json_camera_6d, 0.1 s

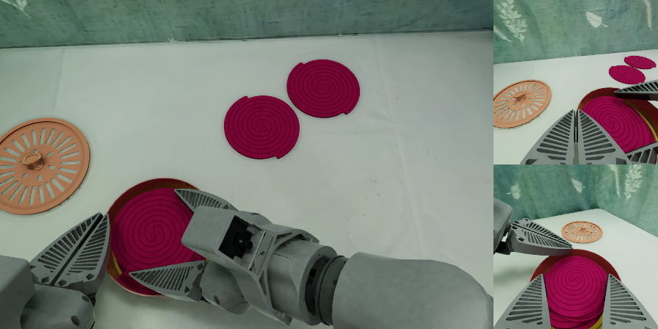R -109 91 487, -73 -6 68, 40 -84 36, 106. L -191 79 488, 12 -51 85, 99 14 -6, 3. Camera 538, -1 -40 -92
{"right": {"position": [-0.109, 0.091, 0.487], "rotation": [-0.548, -0.535, -0.643, 0.400, -0.843, 0.360], "gripper": 0.106}, "left": {"position": [-0.191, 0.079, 0.488], "rotation": [0.084, -0.850, -0.521, 0.989, 0.135, -0.061], "gripper": 0.003}}

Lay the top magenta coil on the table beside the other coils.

{"right": {"position": [-0.109, 0.094, 0.489], "rotation": [-0.546, -0.534, -0.645, 0.400, -0.843, 0.360], "gripper": 0.110}, "left": {"position": [-0.191, 0.079, 0.488], "rotation": [0.083, -0.850, -0.521, 0.989, 0.135, -0.062], "gripper": 0.000}}
